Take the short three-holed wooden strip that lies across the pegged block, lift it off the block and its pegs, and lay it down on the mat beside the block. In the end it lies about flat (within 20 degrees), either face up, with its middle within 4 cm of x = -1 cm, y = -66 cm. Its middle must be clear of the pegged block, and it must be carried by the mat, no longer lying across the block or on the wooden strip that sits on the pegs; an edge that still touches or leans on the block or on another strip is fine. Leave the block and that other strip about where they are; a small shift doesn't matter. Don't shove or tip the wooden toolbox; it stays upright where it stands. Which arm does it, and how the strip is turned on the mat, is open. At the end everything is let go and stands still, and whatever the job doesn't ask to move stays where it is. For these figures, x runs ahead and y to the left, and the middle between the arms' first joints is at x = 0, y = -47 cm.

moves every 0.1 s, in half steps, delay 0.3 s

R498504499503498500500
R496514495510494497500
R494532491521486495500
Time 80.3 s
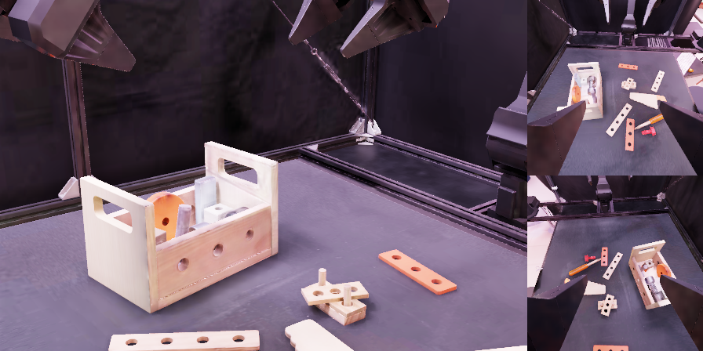C519 R517529415434565461449500586087 L470526381560562551564501423087

R492548484529478494500
R490564480536470491500
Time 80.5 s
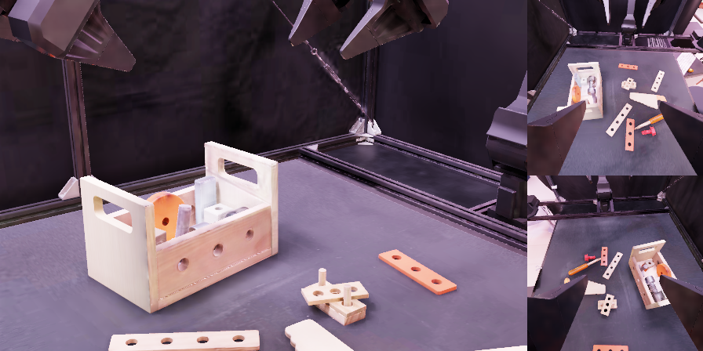C519 R517529415435566462449499586086 L470526381560562551564501423087

R490574480541464487500
R492582480545458485500
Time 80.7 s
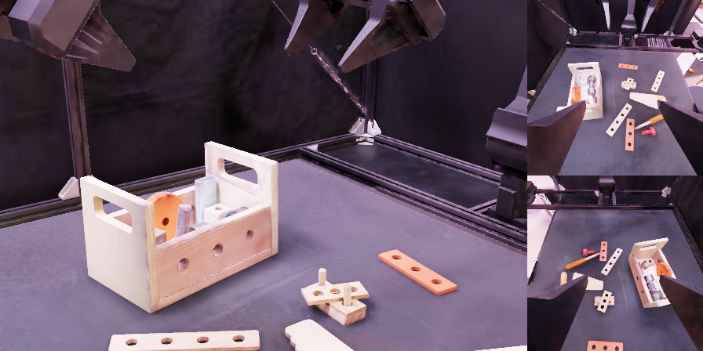C519 R516533414439570463444494583086 L470526381560562551564501423087

R497590480546454484500
R501594481544450483500
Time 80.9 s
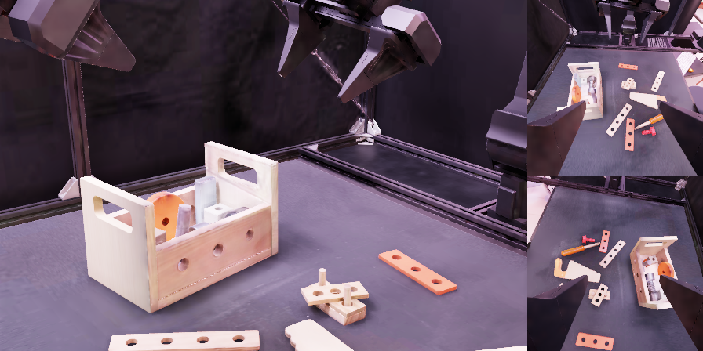C519 R515540412445577467435486574086 L470526381560562551564501423087

R506596485544446480500
R511594488541444477500
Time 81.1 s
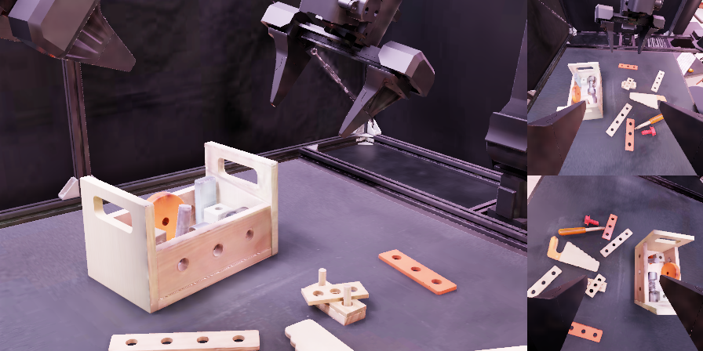C519 R514548410455585471423480561086 L470526381560562551564501423087

R514590490536446477500
R515582493531448478500
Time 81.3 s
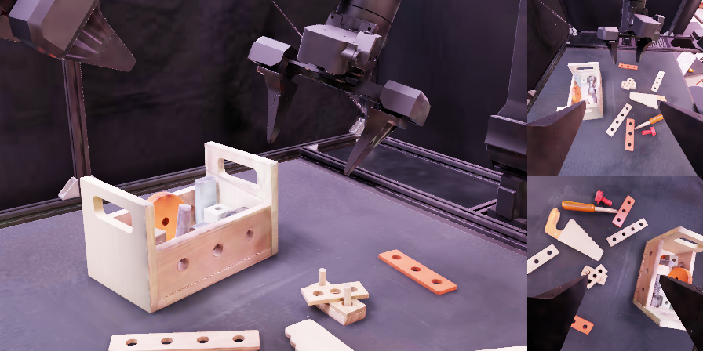C519 R514555409463590476415478548086 L470526381560562551564501423087

R518574496526450477500
R518562498522456479500
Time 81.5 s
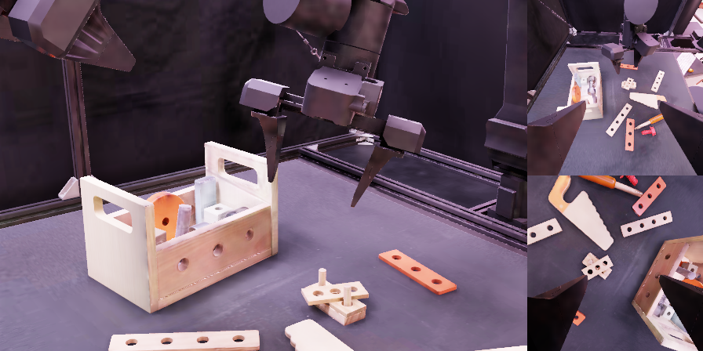C519 R515565408475595483406480527086 L470526381560562551564501423087

R516550499517464483500
R513538499512474487500
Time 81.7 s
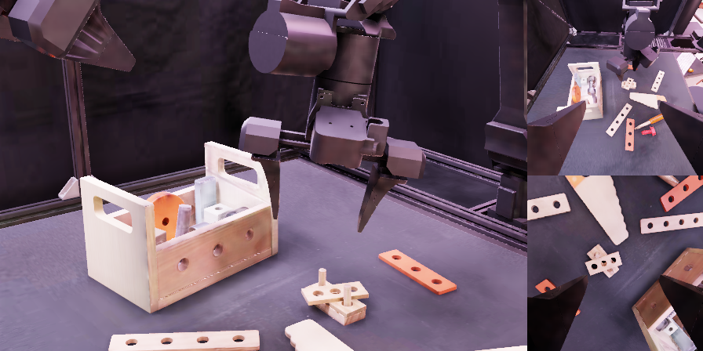C519 R517575408488599491401488502086 L470526381560562551564501423087

R507522500506484492500
R503508500502494497500
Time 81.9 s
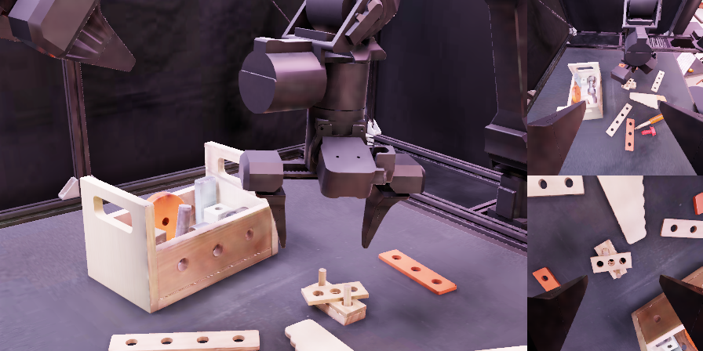C519 R519581408497600497401496487086 L470526381560562551564501423087

hold
hold
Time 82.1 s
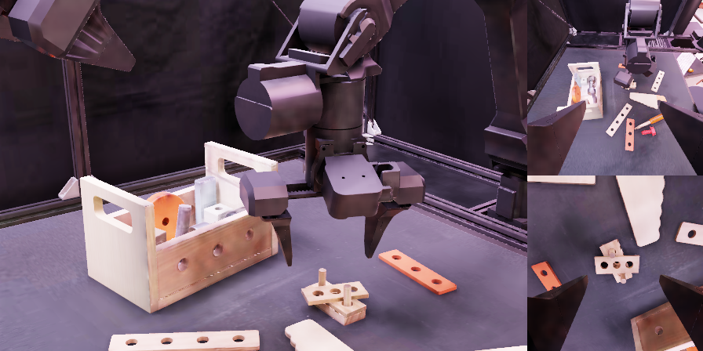C519 R520584408501600500402500480086 L470526381560562551564501423087

hold
hold
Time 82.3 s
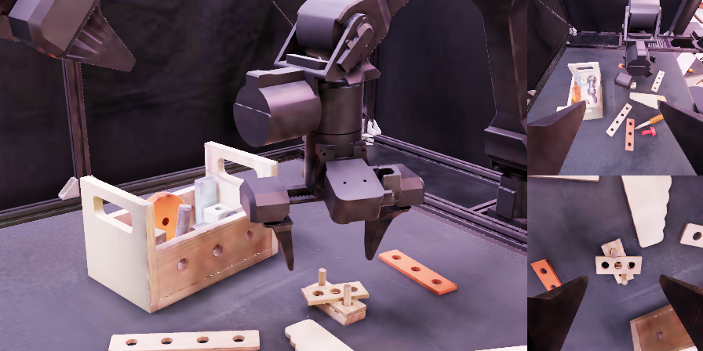C519 R520585408502600501403502477086 L470526381560562551564501423087

R504508498
R509520494
R510522497
R506524499
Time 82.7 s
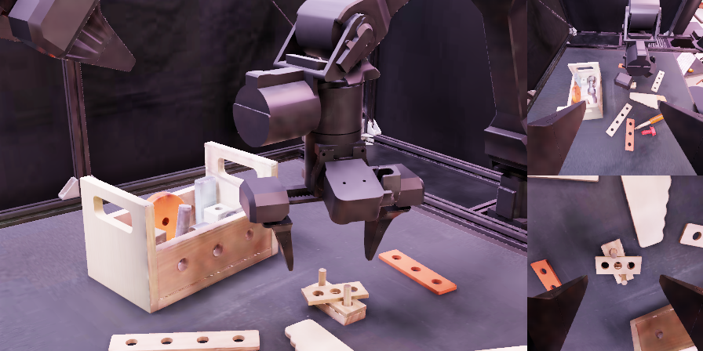C519 R520585408502600501403502478086 L470526381560562551564501423087

R500528500
R500524500
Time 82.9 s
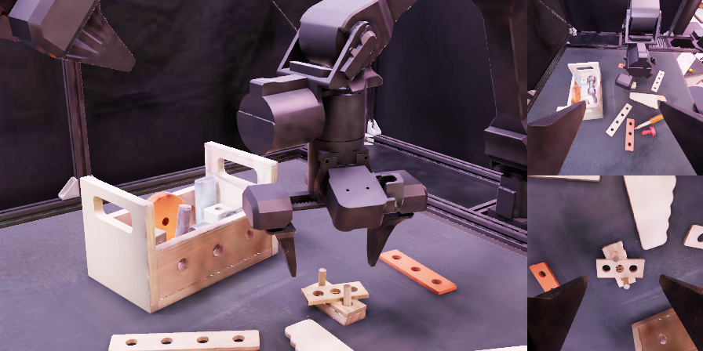C519 R521587407502600501403502477086 L470526381560562551564501423087

R501522498
R500522500
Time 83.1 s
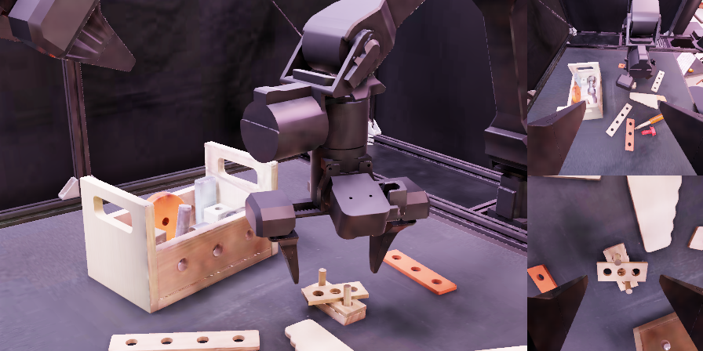C519 R522590407502600501403502477086 L470526381560562551564501423087

R502516501
R500512500
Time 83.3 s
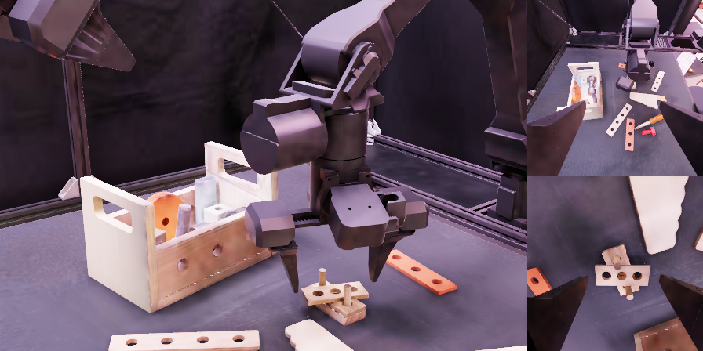C519 R522592407502600501403502477086 L470526381560562551564501423087

R500510500
R500508500500500500469
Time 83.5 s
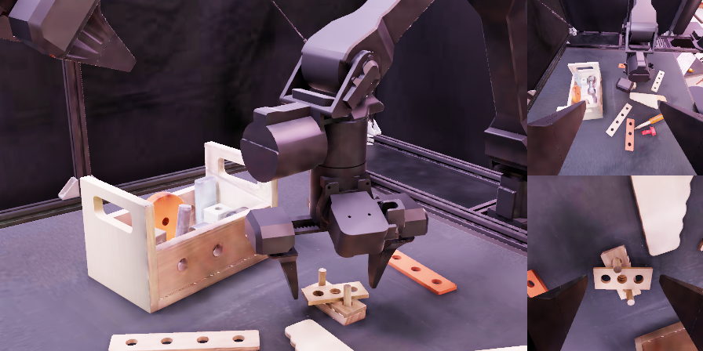C519 R522594407502600501403502477086 L470526381560562551564501423087

R500504500500500500469
R502502501500500500482
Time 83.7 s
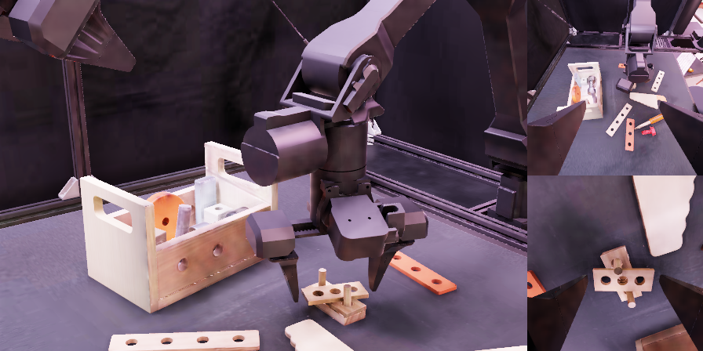C519 R522594407502600501403502477086 L470526381560562551564501423087

R502500501500500500492
R500500500500500500492
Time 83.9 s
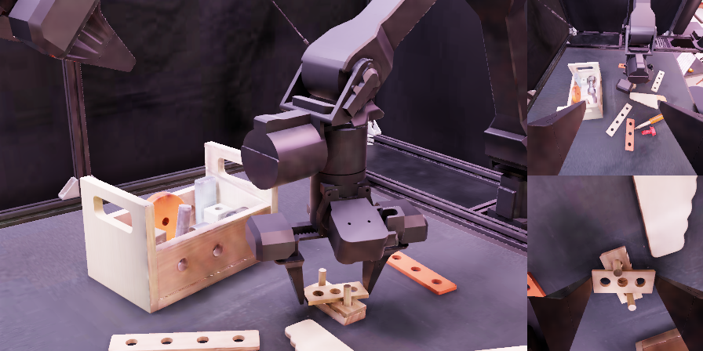C519 R522595407502600501403502477069 L470526381560562551564501423087

R500500500500500500492
R502494501
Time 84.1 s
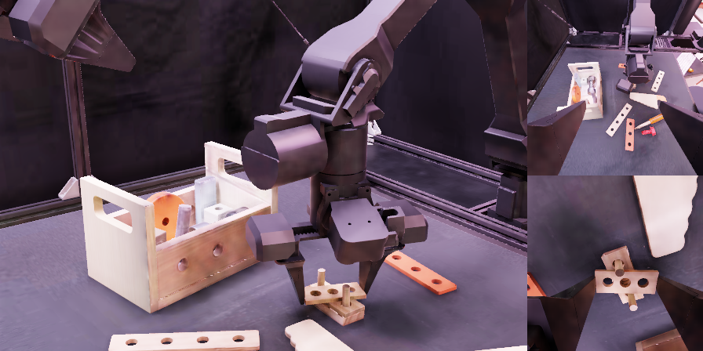C519 R522595407502600501403502477064 L470526381560562551564501423087

R500484500
R500474500
R500466500
R502466501
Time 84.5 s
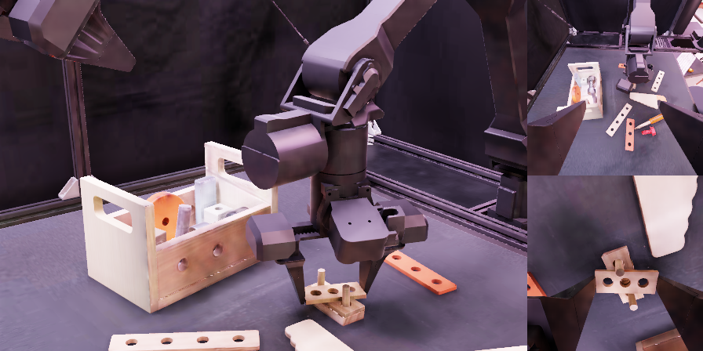C519 R522595407502600501403502477064 L470526381560562551564501423087

R500464500
R500478500
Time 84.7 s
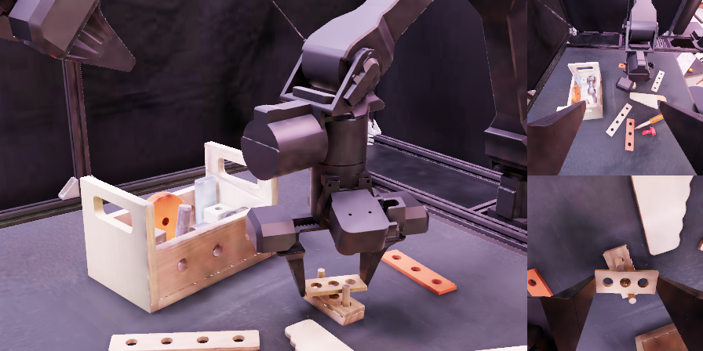C519 R522592407502600501403502477064 L470526381560562551564501423087

R500492500
hold
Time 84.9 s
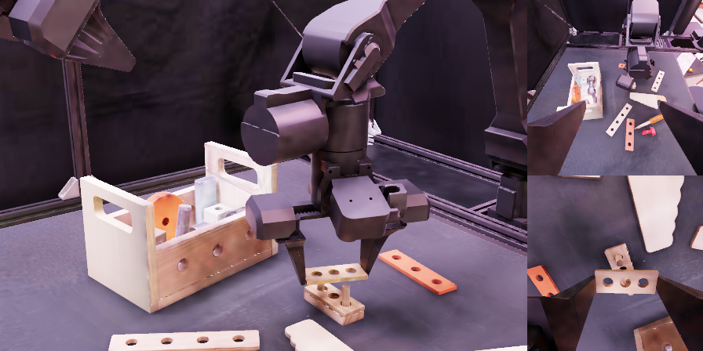C519 R522589407502600501403502477064 L470526381560562551564501423087

hold
hold
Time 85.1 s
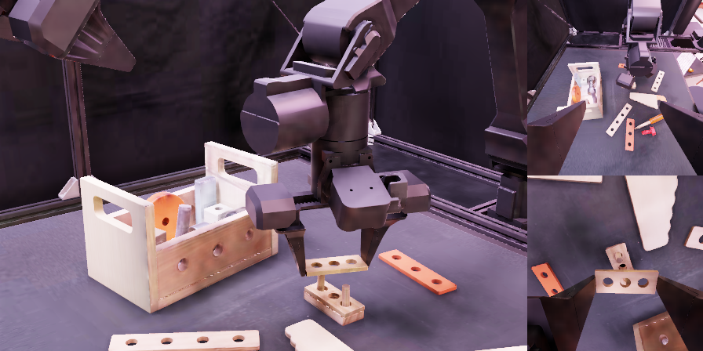C519 R522587407502600501403502477064 L470526381560562551564501423087

hold
R509498504500506500490
R522500511500512500490
R527502514500516500490
R517502510500510500490
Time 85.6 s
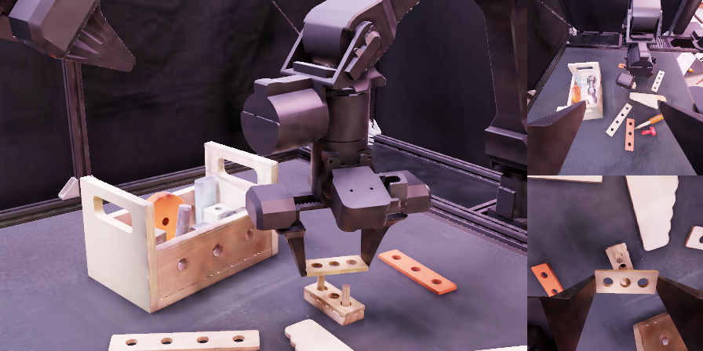C519 R522587407502600501402502478064 L470526381560562551564501423087

R516504509500508500490
R522504511500510500490
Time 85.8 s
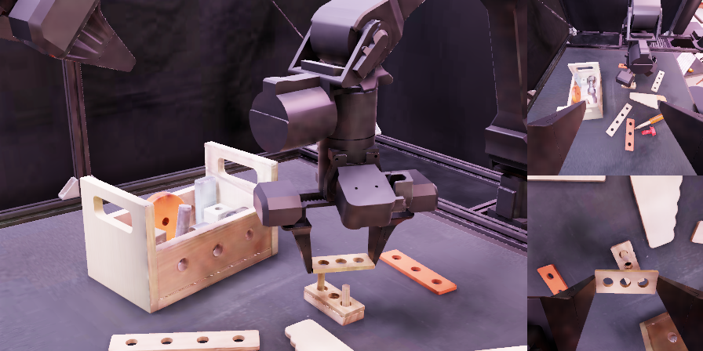C519 R524587408502600501402502481064 L470526381560562551564501423087

R525506513500510500490
R525506513500512500490
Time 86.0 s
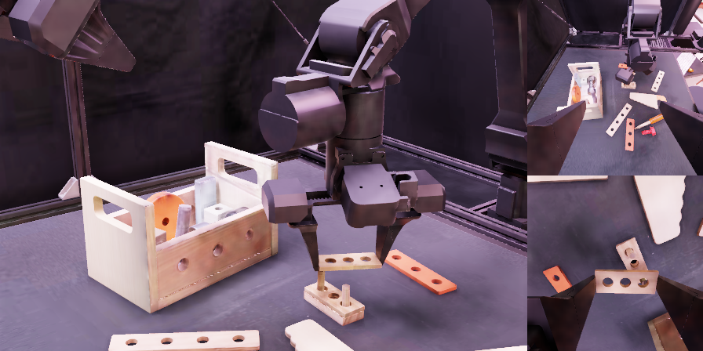C519 R526587409502600501401502486064 L470526381560562551564501423087

R523506512500510500490
R519512508500508500490
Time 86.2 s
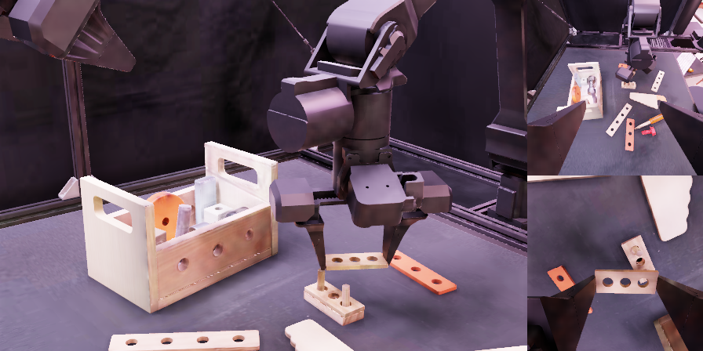C519 R529587411502600501401502490064 L470526381560562551564501423087

R514516505500506500490
R513518506500506500490
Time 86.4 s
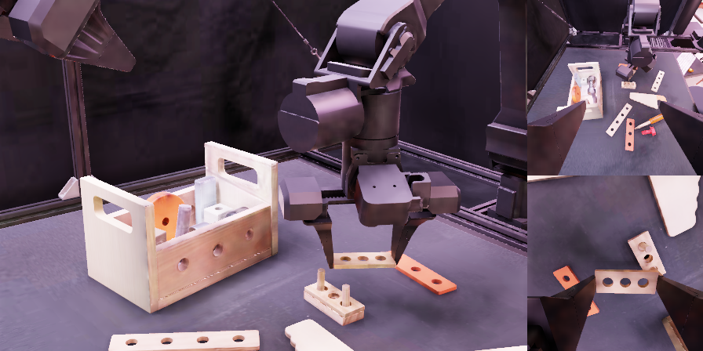C519 R531588412502600501400502494064 L470526381560562551564501423087

R511516505500506500490
R509514504500506500490
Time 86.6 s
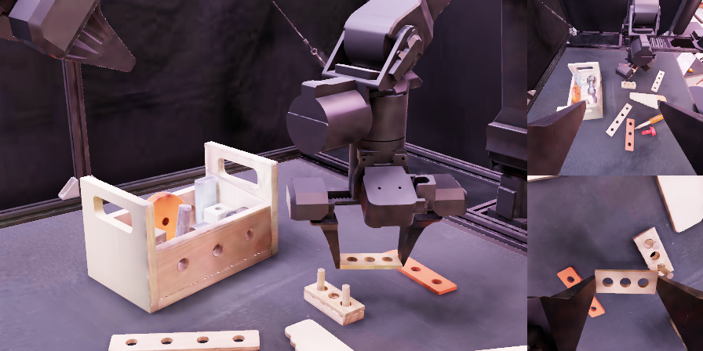C519 R533589413502600500400502496064 L470526381560562551564501423087

R507512505500506500490
R507510505
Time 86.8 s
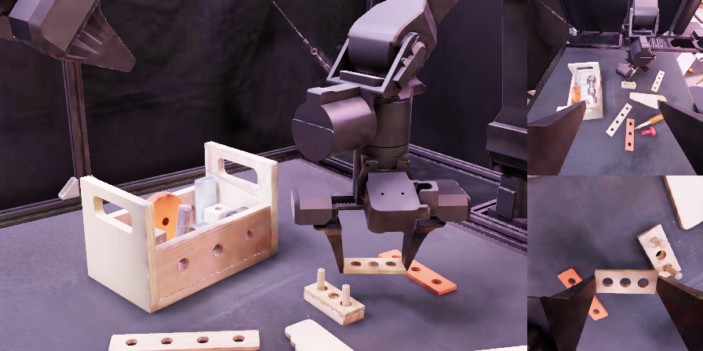C519 R534591413502600500400502498064 L470526381560562551564501423087

R508510503500504500490
R508508503
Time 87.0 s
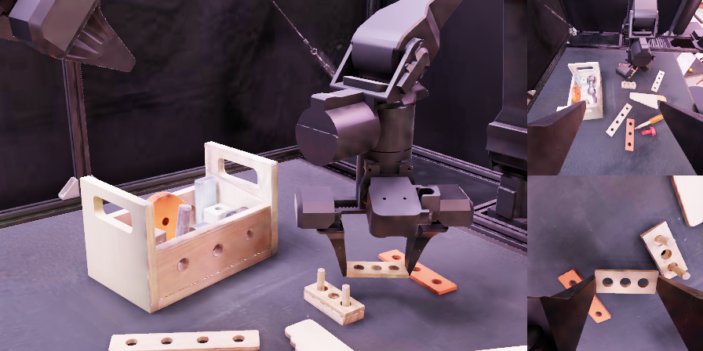C519 R535592414502600500400502500064 L470526381560562551564501423087

R503510502
R502510501
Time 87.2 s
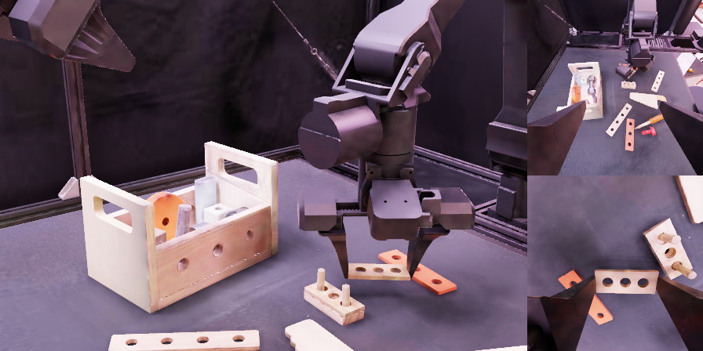C519 R536593414502600500400502502064 L470526381560562551564501423087

R500510500
R500510500
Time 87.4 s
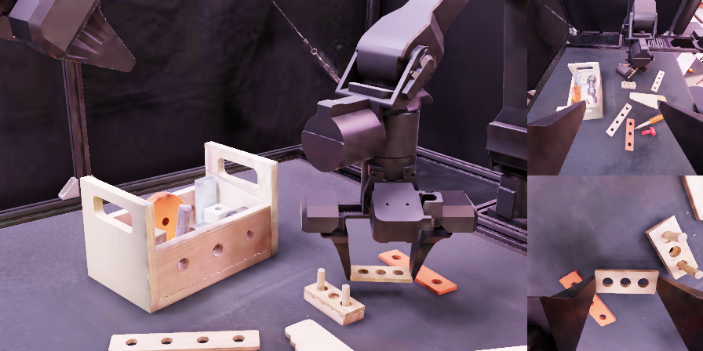C519 R536594415501600500400501503064 L470526381560562551564501423087

R500510500
R500510500
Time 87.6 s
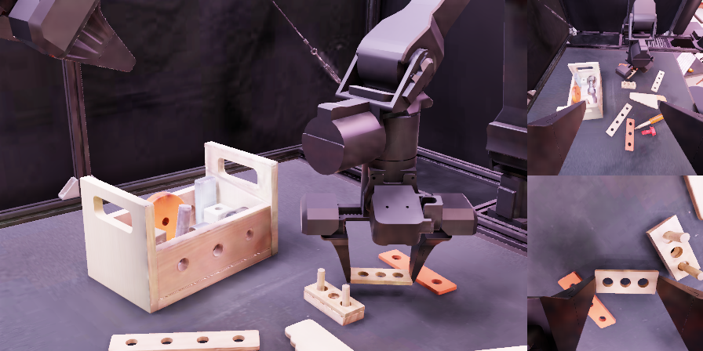C519 R536594415501600500400501503064 L470526381560562551564501423087

R500510500
R502510501
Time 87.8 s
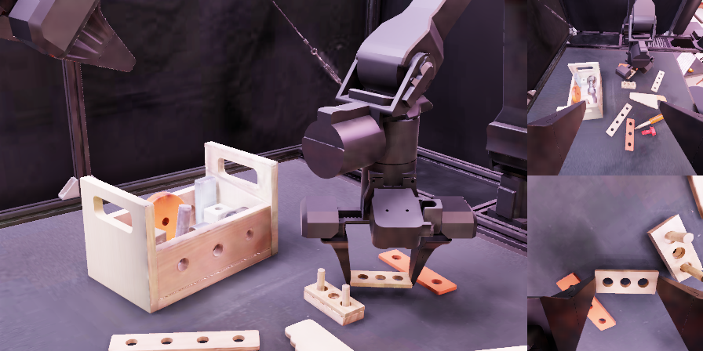C519 R536595415501600500400501503064 L470526381560562551564501423087

R500508500
R500510500
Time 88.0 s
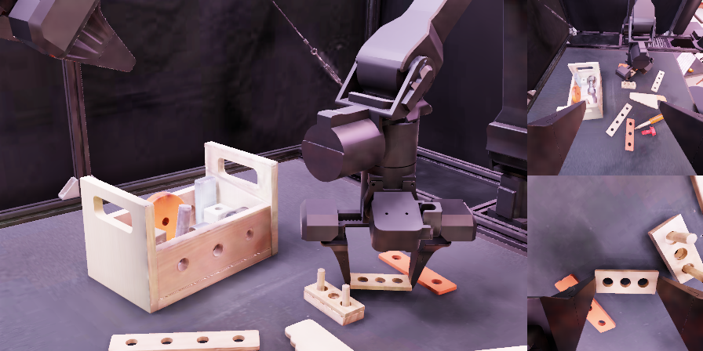C519 R536596415501600500400501503064 L470526381560562551564501423087

R500508500
R500506500
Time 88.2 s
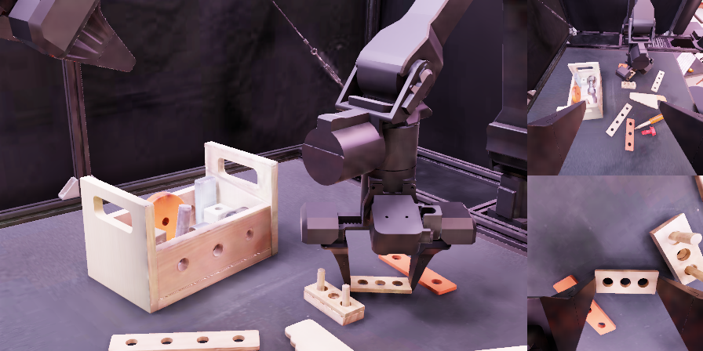C519 R536597415501600500400501503064 L470526381560562551564501423087

hold
hold
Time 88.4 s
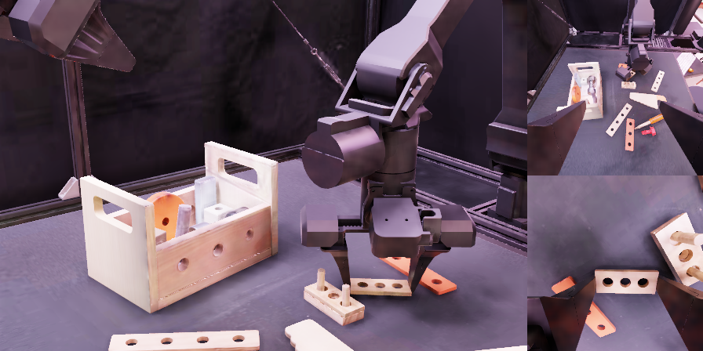C519 R536598415501600500400501503064 L470526381560562551564501423087

hold
hold
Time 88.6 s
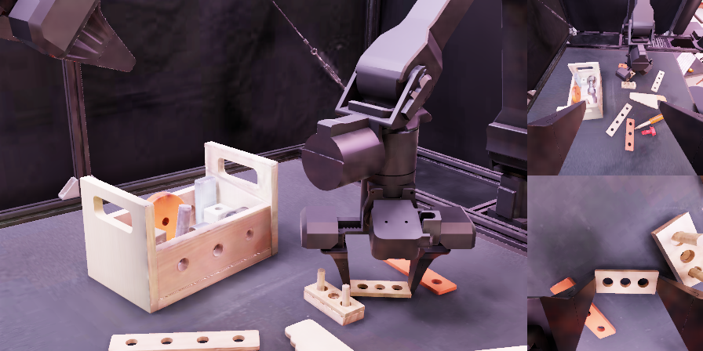C519 R536598415501600500400501503064 L470526381560562551564501423087

R500500500500502500514
R500500500500502500514
R500500500500500500510
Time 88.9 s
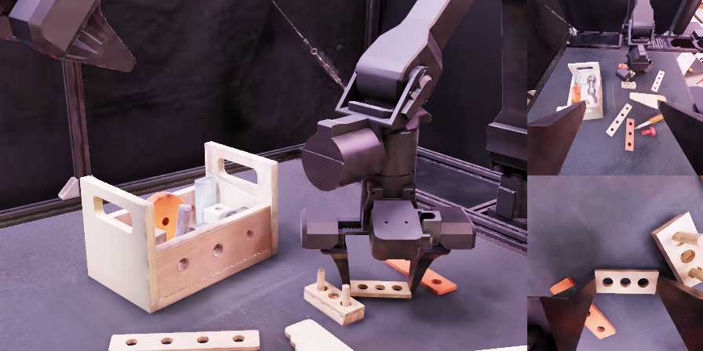C519 R536598415501600500400501503064 L470526381560562551564501423087

hold
hold
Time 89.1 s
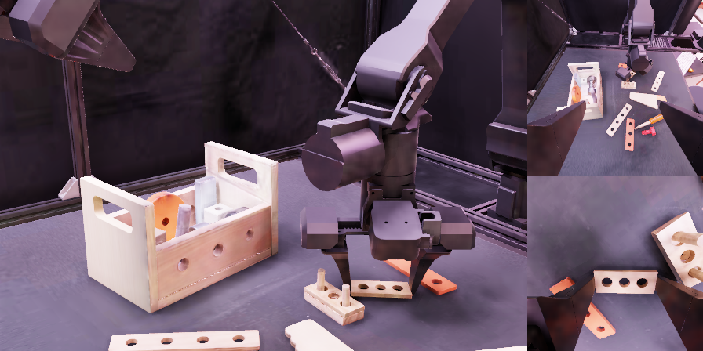C519 R536598415501600500400501503074 L470526381560562551564501423087

hold
hold
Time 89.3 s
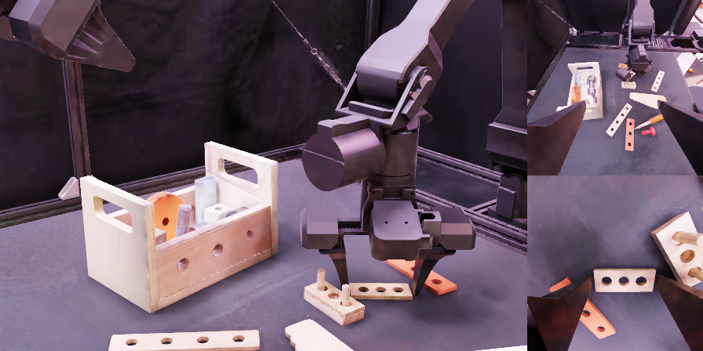C519 R536598415501600500400501503076 L470526381560562551564501423087

R500488500
R500476500
R500450500
R500432503
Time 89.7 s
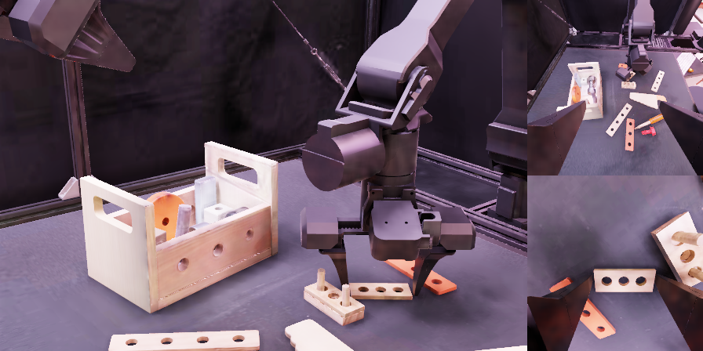C519 R536598415501600500400501503076 L470526381560562551564501423087

R500424500
R502424501
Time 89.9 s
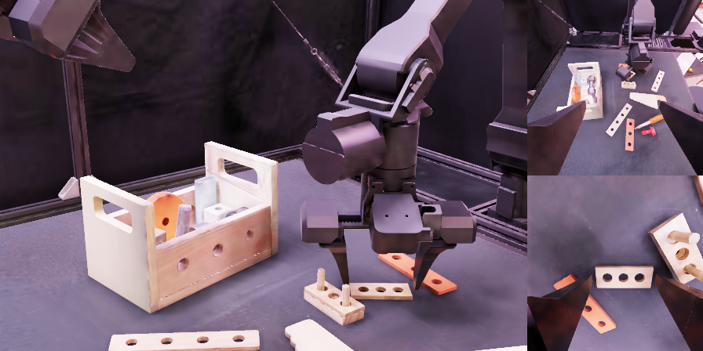C519 R536597415501600501400501503076 L470526381560562551564501423087

R500454500
R500484500
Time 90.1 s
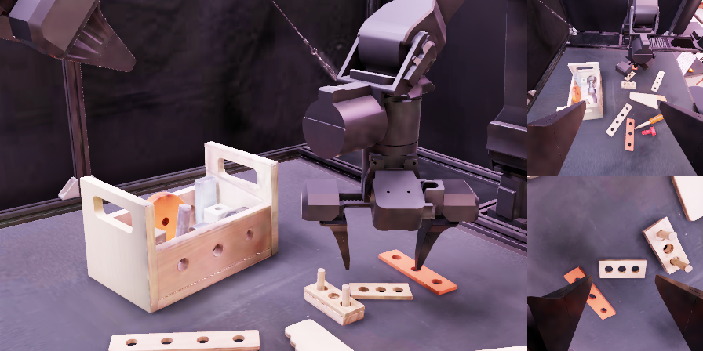C519 R536588415501600501400501503076 L470526381560562551564501423087

hold
hold
